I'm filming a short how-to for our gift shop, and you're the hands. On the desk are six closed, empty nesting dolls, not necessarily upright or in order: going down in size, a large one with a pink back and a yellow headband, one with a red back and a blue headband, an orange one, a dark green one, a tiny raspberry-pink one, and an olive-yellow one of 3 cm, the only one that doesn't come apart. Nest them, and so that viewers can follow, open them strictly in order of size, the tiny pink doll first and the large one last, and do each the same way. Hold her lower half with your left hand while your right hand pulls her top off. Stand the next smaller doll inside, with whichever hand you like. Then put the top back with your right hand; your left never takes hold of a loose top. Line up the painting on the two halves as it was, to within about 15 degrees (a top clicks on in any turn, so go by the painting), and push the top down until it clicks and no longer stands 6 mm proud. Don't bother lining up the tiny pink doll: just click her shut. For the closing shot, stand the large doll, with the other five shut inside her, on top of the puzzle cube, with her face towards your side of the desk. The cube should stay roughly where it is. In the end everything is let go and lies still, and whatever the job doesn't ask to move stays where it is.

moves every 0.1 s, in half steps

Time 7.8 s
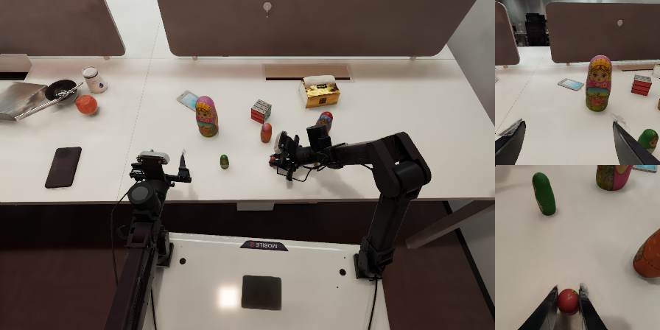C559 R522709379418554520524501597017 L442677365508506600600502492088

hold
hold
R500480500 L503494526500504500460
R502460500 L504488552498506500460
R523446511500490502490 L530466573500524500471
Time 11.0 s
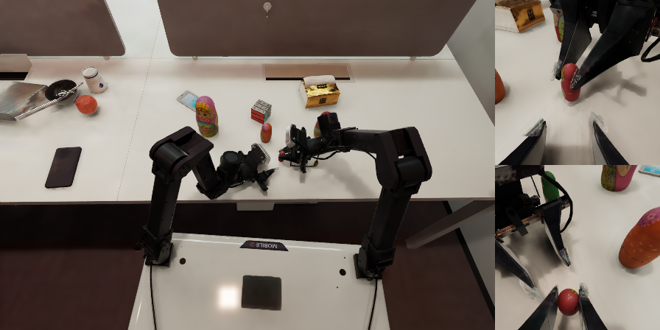C559 R530706383416554509511501599017 L523713378581533549552499415047

L502496500
hold
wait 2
R500502500
R500506500
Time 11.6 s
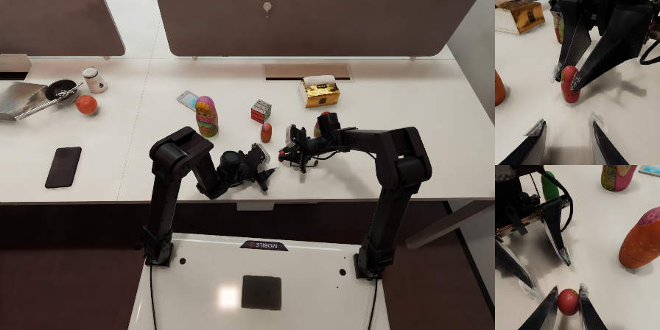C559 R530707383416554509511501599017 L523712378581532549552500415047

R500510500
R500514500
R500514500
R500510500
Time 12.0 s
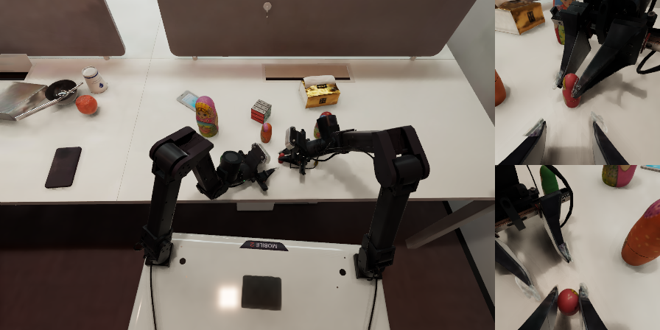C559 R530709383416554508511502599017 L523712378581532549552500415047

R500506502
R500504502
R500504502
R500504500
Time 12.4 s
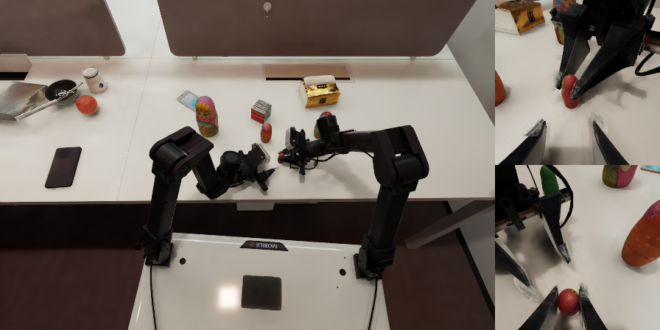C559 R530709383415553508511501599017 L523712378581532549552500415047

R502504500
R502504500
R502504500
R502504500
R502504500
R502504502
R502504500
R502504500
R502504502
R502504502
R502504500
R502504502 L508502504
R502504502 L514506509
R502504502 L525512517
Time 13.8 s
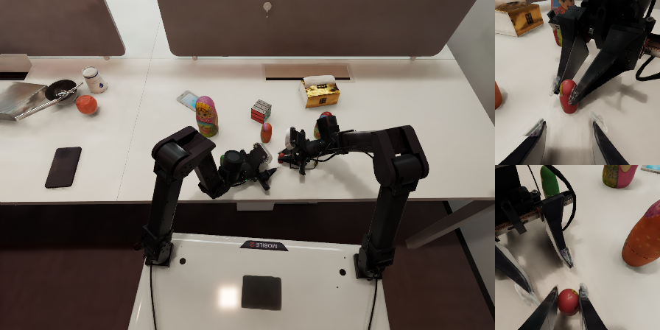C559 R530709383415553508511501599017 L525712378581531549551500414047

R502504502 L531518523
R502504502 L533518522
L529518521
L521512517
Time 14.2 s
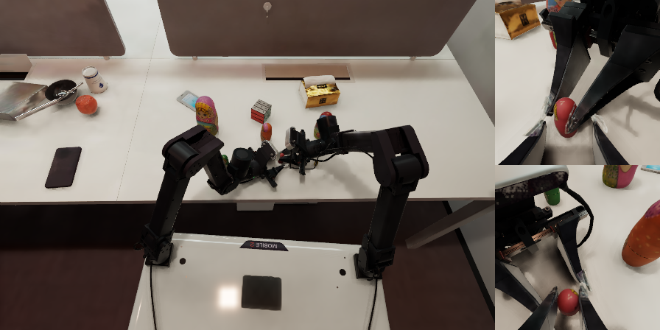C559 R530709383415553508511501599017 L532714383582531548551501414047

L513510513
L504508508
L500508502
L498508502
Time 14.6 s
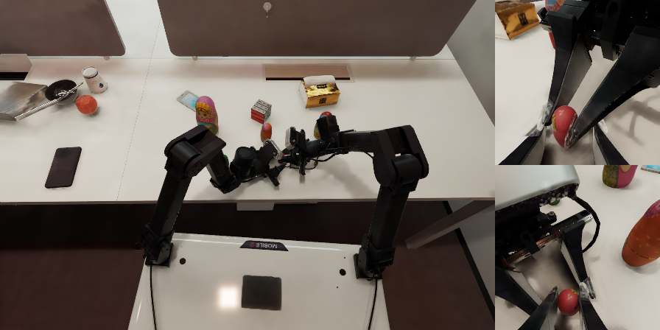C559 R530709383415553508511501599017 L533715384582531549551501414047

L498506502
L496506502
L496504502
L496506502
L496506502
L496504502
L496504502
L496506502
L496506502
L496506502
L496506504
L494508504
L494508504
L494508504
L494508504
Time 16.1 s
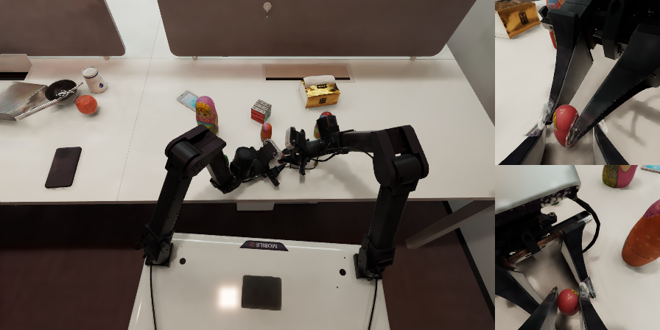C559 R530709383416553508511501599017 L533715384582531549551500414047

L496506504
L496508502
L496508502
L496508502
L496508502
L496508502
L496508500
L496508502
L496506502
L496508500
L496508500
L496508500
L496508500498498502461
L496508500498498502461
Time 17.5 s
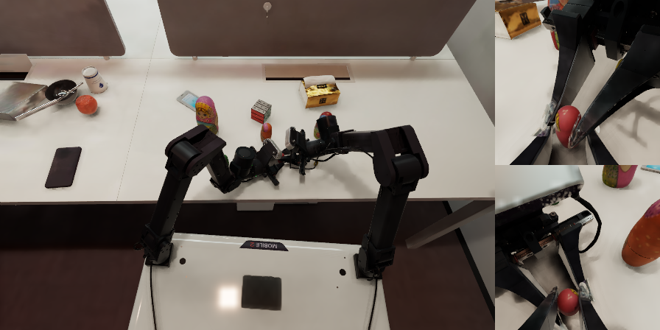C559 R530709383416553508511501599017 L533715384582531549551500414027

L496508500498498504475
L496508500498498504488
L496508500498498504489
L496508500498498504489
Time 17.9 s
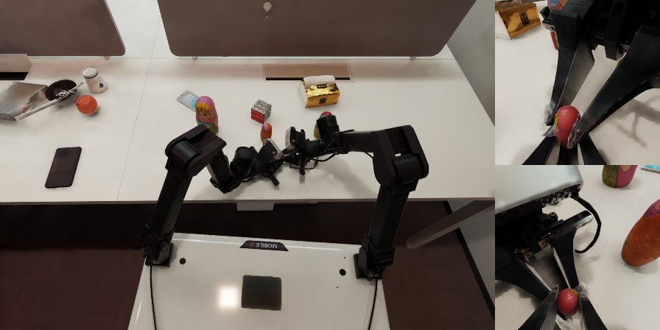C559 R530709383416553508511501599017 L533715384582531549551500414020

L496508500
L496508500
L496508500
L496508500
L496508500
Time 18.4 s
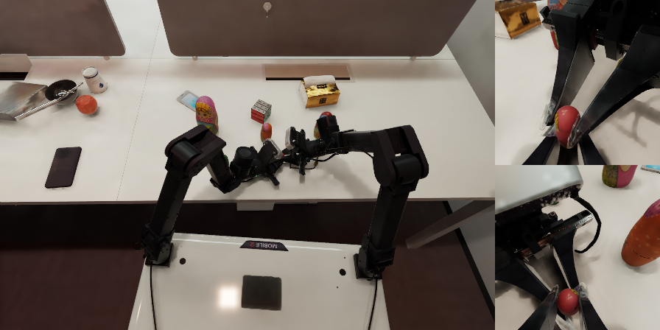C559 R530709383416553508511501599017 L533715384581531549552500414019

L496508500
L496506500
L496506500
L496506500
L496506500
L496506500
L498506500
L498506500
R500496500 L498510500
R500490500 L496512500
R500478498 L498510500
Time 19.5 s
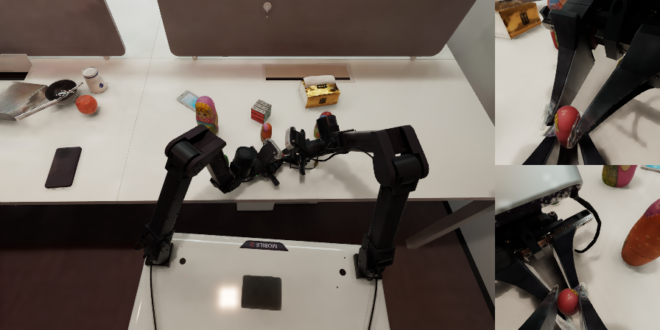C559 R530709383416554508511501599017 L533715384581531549552501414019

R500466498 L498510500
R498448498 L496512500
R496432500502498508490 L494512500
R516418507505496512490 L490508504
